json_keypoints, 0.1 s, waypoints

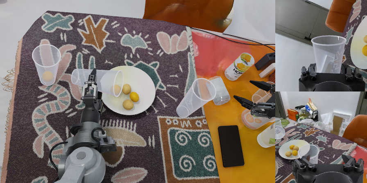R 489 -321 231, 71 50 -50, 57 -82 1, 88. L 575 93 128, 97 -20 -14, -20 -32 -92, 64. Camera 153 212 865, 44 -28 -85, -12 -96 25
{"right": {"points": [403.1, -380.9, 290.2, 457.5, -277.1, 230.4, 519.6, -365.5, 231.0]}, "left": {"points": [459.0, 117.1, 145.3, 566.8, 79.3, 89.3, 583.9, 106.5, 167.0]}}

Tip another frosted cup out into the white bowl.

{"right": {"points": [403.2, -381.2, 290.3, 457.1, -276.8, 230.4, 520.0, -366.3, 231.1]}, "left": {"points": [434.7, 132.4, 149.6, 541.0, 89.3, 96.9, 560.0, 125.7, 163.9]}}
